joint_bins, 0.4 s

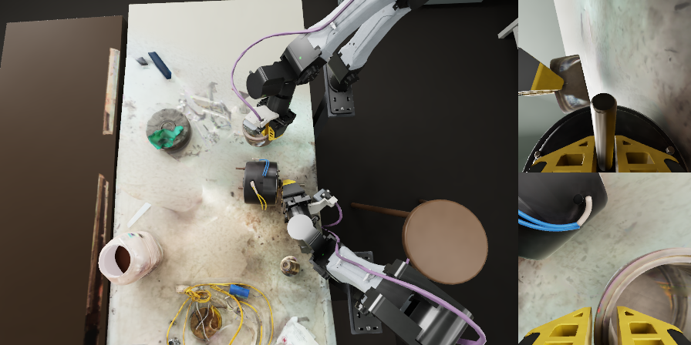R joints 26 74 37 -24 -22 -12, 235 -129 80, 25 54 -81, 71 -67 -22, 11. L joints -44 93 17 50 29 110, 192 12 64, 22 -89 -39, 1 40 -92, 8. Camera 275 138 854, -1 -20 -98, -100 5 0

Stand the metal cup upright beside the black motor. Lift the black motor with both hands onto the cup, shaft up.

138 141 115 153 139 121 0 146 118 166 60 161 94 0
